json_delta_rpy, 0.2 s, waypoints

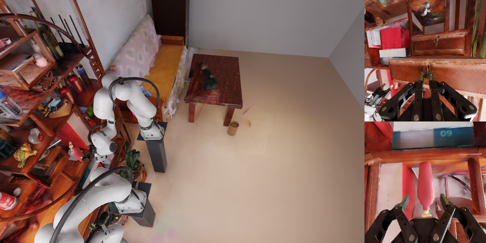R 401 42 268, 87 -4 -49, 4 100 -1, 91. L 205 494 49, 93 -30 -24, 31 95 1, 17. Camera -463 607 1499, 9 -62 -78, -99 -15 0

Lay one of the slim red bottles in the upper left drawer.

{"right": {"position": {"x": 14.9, "y": 6.8, "z": 1.8}, "rotation": {"roll": 0.6, "pitch": -1.5, "yaw": 2.0}}, "left": {"position": {"x": -21.4, "y": -1.7, "z": 0.0}, "rotation": {"roll": -0.1, "pitch": 0.1, "yaw": -0.4}, "grip": 0.00}}
